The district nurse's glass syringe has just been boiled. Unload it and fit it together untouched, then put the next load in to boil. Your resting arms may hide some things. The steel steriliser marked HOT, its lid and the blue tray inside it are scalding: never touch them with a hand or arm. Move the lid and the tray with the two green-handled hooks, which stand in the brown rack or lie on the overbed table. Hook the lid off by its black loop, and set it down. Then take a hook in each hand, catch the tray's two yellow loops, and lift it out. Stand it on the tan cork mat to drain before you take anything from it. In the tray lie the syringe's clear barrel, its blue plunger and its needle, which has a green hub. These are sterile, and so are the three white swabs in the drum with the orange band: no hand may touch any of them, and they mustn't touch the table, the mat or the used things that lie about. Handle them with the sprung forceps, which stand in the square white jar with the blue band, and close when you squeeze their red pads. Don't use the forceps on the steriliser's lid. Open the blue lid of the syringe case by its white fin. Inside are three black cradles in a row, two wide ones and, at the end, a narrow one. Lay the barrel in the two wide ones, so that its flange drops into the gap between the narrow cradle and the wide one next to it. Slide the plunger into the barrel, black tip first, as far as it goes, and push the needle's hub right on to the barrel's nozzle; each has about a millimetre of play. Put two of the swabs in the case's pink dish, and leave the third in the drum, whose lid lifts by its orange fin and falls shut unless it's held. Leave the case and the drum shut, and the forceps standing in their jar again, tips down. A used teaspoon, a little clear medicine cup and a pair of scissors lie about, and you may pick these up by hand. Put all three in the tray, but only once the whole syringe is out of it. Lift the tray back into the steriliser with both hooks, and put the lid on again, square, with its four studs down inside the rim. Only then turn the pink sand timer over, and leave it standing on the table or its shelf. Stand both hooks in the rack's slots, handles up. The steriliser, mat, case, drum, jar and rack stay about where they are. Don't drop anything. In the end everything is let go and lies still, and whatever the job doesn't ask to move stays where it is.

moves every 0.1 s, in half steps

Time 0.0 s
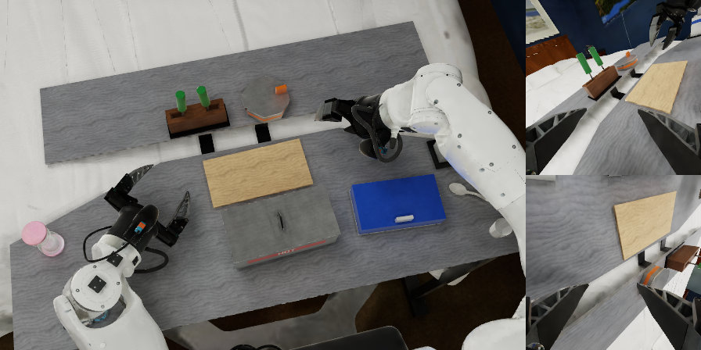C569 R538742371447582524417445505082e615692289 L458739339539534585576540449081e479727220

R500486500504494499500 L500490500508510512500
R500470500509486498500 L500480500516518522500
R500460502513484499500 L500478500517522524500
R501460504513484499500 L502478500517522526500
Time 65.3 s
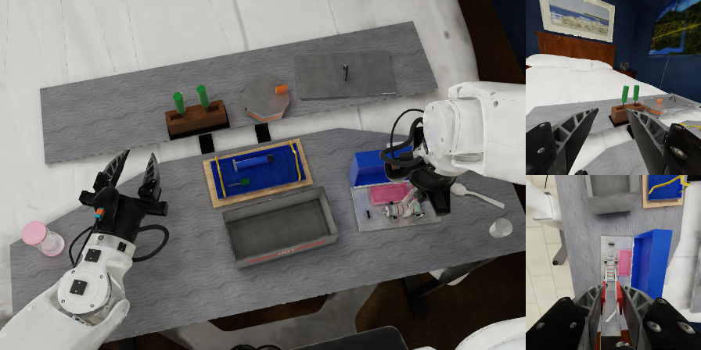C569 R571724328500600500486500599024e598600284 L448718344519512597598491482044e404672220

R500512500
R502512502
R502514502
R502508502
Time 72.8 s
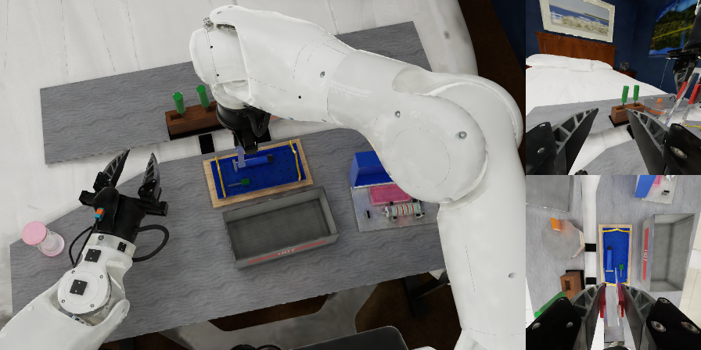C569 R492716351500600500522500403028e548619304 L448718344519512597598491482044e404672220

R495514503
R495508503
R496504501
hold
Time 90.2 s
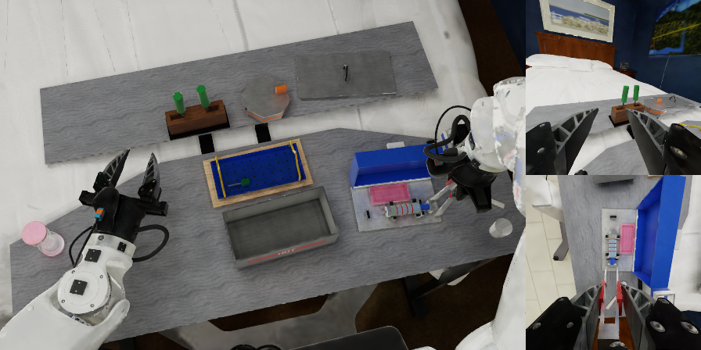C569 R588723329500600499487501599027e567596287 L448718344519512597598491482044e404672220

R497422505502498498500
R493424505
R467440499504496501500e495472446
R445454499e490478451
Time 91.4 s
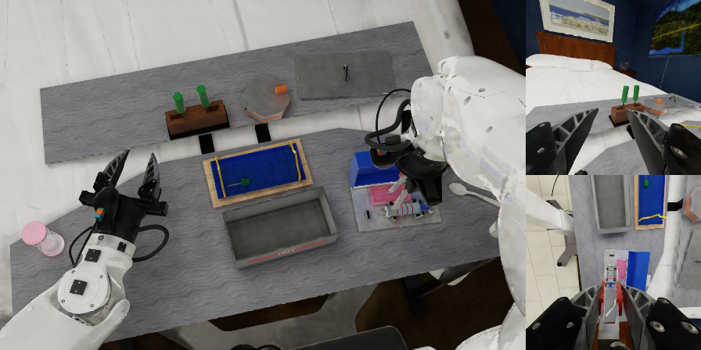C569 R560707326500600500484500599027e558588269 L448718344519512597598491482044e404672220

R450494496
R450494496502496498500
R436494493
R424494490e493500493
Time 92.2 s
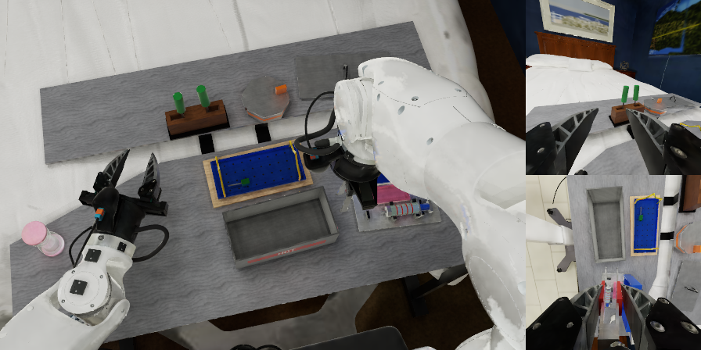C569 R537705325500600500483500598027e553589268 L448718344519512597598491482044e404672220

R451498502e501504513
R453500509500496500500e507506524
R437500518
R424500521
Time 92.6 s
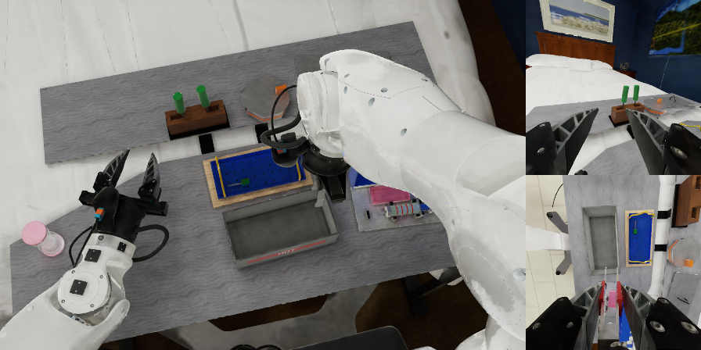C569 R525704327500600500481500598027e552591272 L448718344519512597598491482044e404672220

R450502512
R452504515500496498500e498514530
R441502520e497520542
R424502523
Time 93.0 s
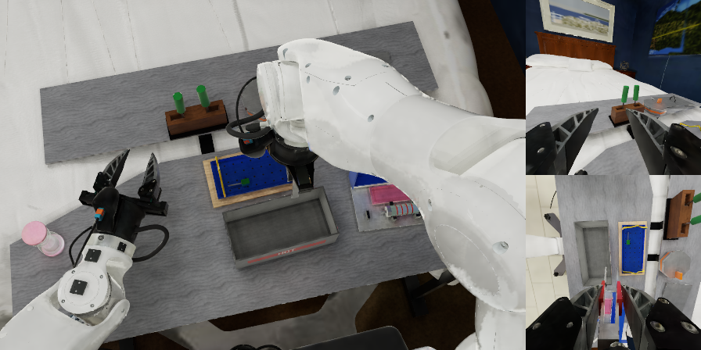C569 R515704332501600501480500598027e549594278 L448718344519512597598491482044e404672220

R450502516
R450506516500496500500
R440508522e487530542
R429510526e487540551
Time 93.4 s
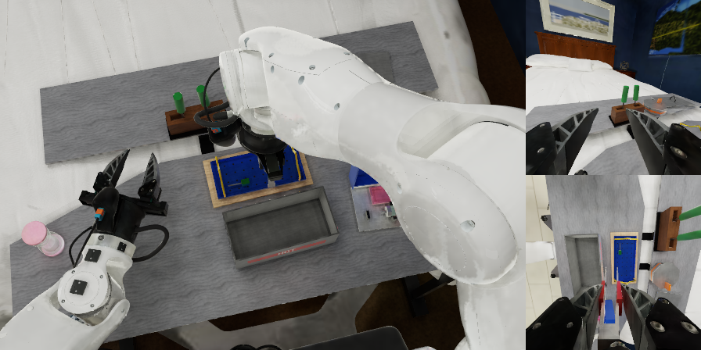C569 R504705336501600501479499598027e545599283 L448718344519512597598491482044e404672220

R452508513
R465520511
R469530514500498500500
R469534514e492538537
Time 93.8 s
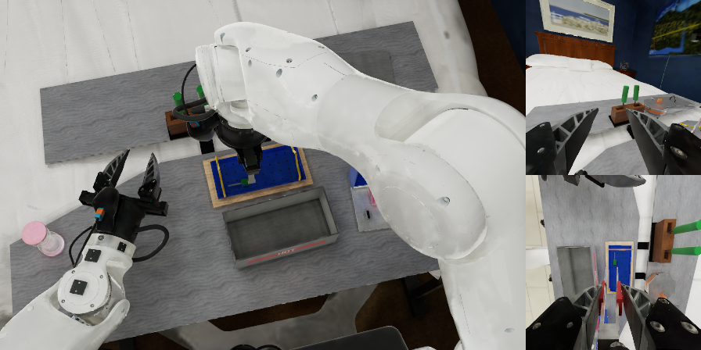C569 R497709340500600501478499598027e542605289 L448718344519512597598491482044e404672220

R479532512500498500500e502534537
R482528507
R491522506
R493518507
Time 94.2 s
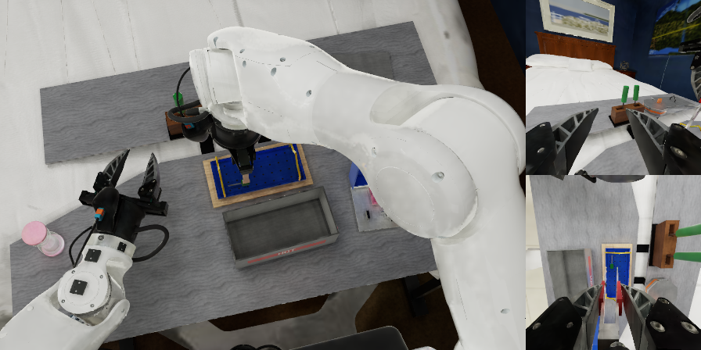C569 R494713341500600500478500598027e542609294 L448718344519512597598491482044e404672220

R495516505500498498500e506518520
R495514505e510518520
R490512500
R492512500
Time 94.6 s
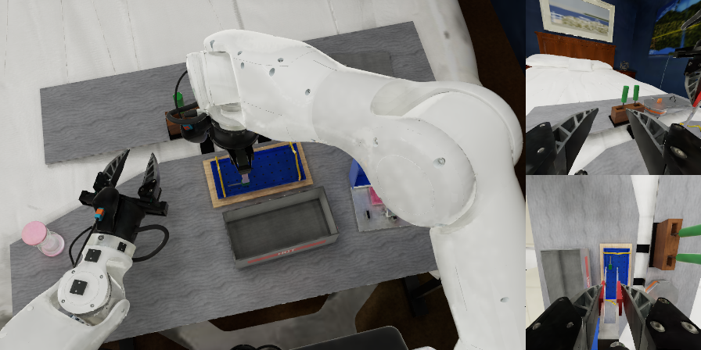C569 R493716343501600500477500597027e543613297 L448718344519512597598491482044e404672220

R493510503
R496506501
R498504500e507504507
Re507504506
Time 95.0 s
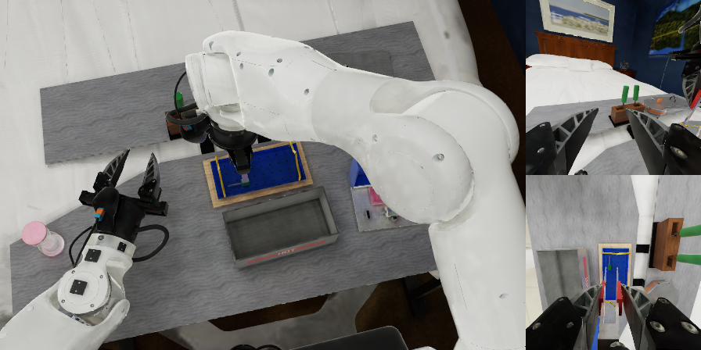C569 R493717343501600501477500597027e543614298 L448718344519512597598491482044e404672220

R496500497
hold
hold
hold
hold
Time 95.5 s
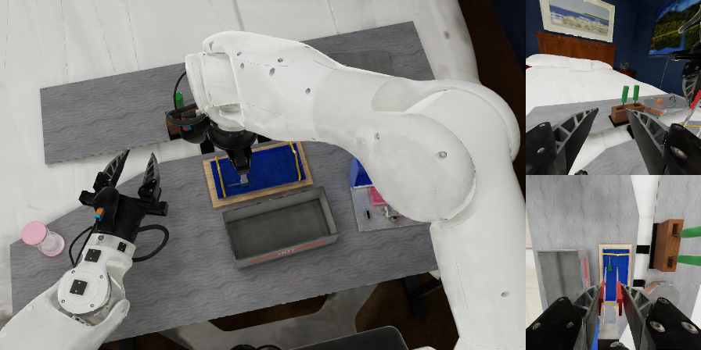C569 R493717343500600500477500597027e544614299 L448718344519512597598491482044e404672220

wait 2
R502514498
R505526497
R506528493
R505522497e513514515
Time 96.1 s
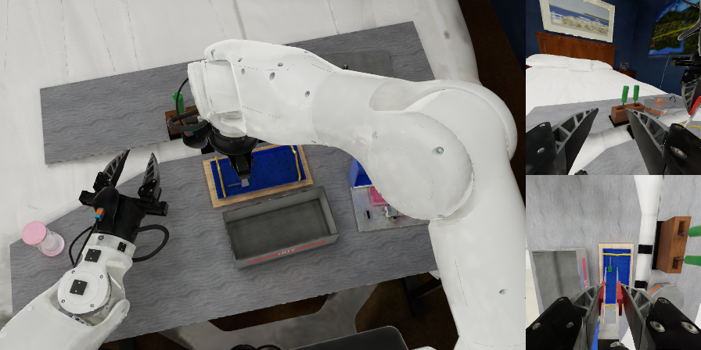C569 R493721343501600501477499597027e544615300 L448718344519512597598491482044e404672220

R502520498e513514517
R500518498
R500516498
R500514500
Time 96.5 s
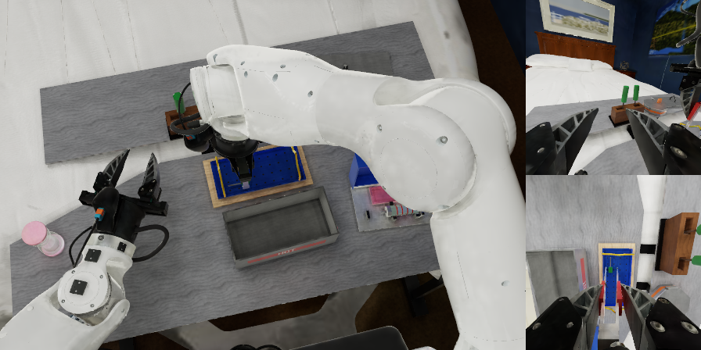C569 R493724342500600501477500597027e545618302 L448718344519512597598491482044e404672220

R500514500
R500508498500500502487
R503504495500500502487
R501500494500500500492
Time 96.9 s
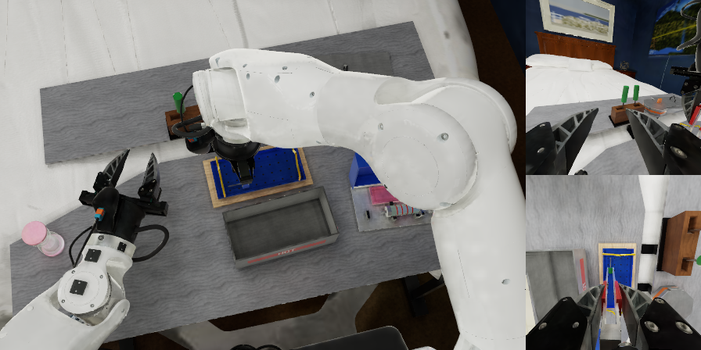C569 R494726342500600501477499597022e546618303 L448718344519512597598491482044e404672220

R501500496500500500493
R498500498500500500493e505504505
R500500500498500500493
hold
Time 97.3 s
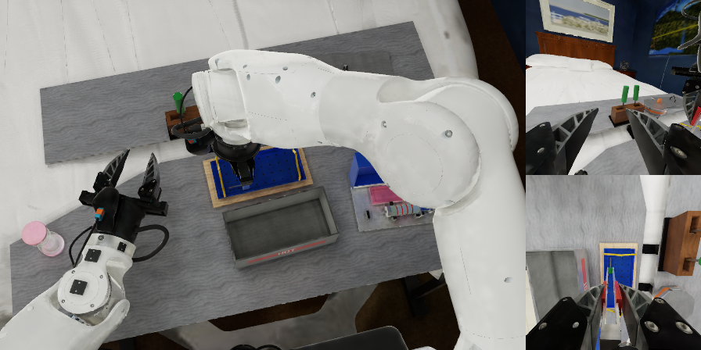C569 R494726342500600500477500597022e546618303 L448718344519512597598491482044e404672220

hold
hold
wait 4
R500468500500502500490
R500436500
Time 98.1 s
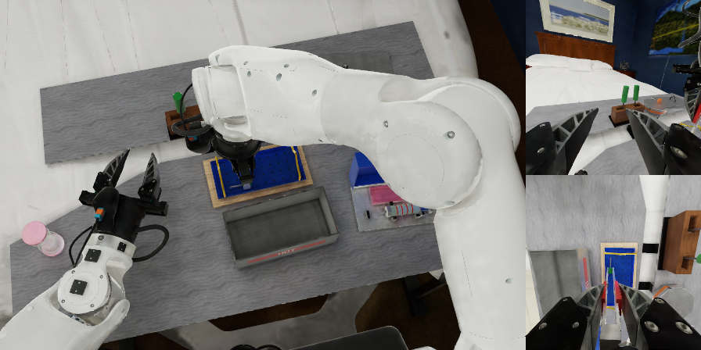C569 R494722341501600499478501597022e547617302 L448718344519512597598491482044e404672220

R498418502502504502490
R500420500
R516432491502504500490
R531444486e544462483
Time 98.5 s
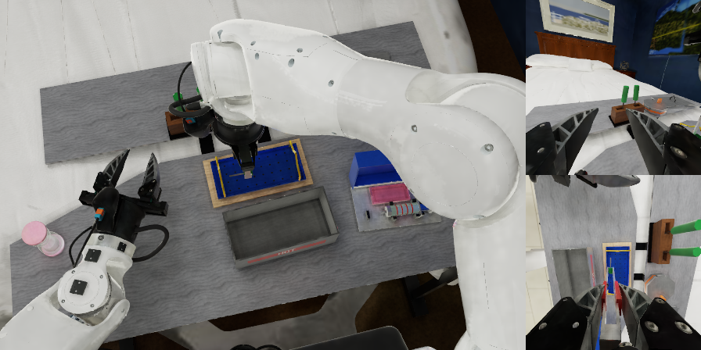C569 R496708341500600500480500598022e551609298 L448718344519512597598491482044e404672220

R550466476e562464488
R559484469500502502490
R568494467
R541494480
